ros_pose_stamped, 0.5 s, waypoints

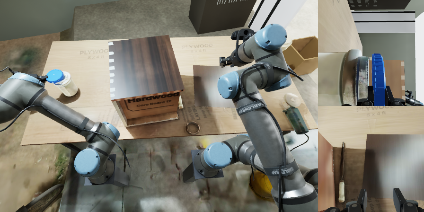R 375 -373 407, 47 -2 -88, -3 -100 0, 40. L 526 642 183, 36 -93 0, 0 0 100, 17. Camera -162 -15 1014, 48 -3 -88, -6 -100 0
right_pose: {position: {x: 0.3751, y: -0.3734, z: 0.4073}, orientation: {x: 0.970, y: -0.016, z: 0.244, w: 0.006}}
right_gripper: {position: 0.0395}
left_pose: {position: {x: 0.5257, y: 0.6416, z: 0.1834}, orientation: {x: 0.696, y: 0.129, z: 0.127, w: 0.695}}
left_gripper: {position: 0.0173}

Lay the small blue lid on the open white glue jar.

right_gripper: {position: 0.0397}
left_pose: {position: {x: 0.5264, y: 0.6413, z: 0.1774}, orientation: {x: 0.696, y: 0.130, z: 0.127, w: 0.695}}
left_gripper: {position: 0.0002}
